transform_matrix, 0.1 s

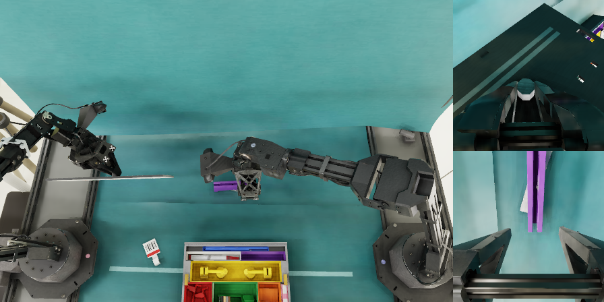R 213 -35 67, 1 -1 -100, 100 7 1, 53. L 196 303 168, -25 -61 -75, -21 -73 65, 17. Camera -147 -4 1031, 42 3 -91, 2 -100 -2
right matrix: -0.069 0.998 0.008 0.213 0.998 0.069 -0.005 -0.035 -0.006 0.008 -1.000 0.067; gripper: 0.053
left matrix: 0.945 -0.209 -0.252 0.196 -0.323 -0.727 -0.606 0.303 -0.056 0.654 -0.755 0.168; gripper: 0.017

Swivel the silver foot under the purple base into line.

right matrix: -0.060 0.998 -0.004 0.217 0.998 0.060 -0.003 -0.034 -0.002 -0.004 -1.000 0.061; gripper: 0.054
left matrix: 0.945 -0.208 -0.251 0.196 -0.321 -0.728 -0.606 0.303 -0.056 0.654 -0.755 0.168; gripper: 0.000
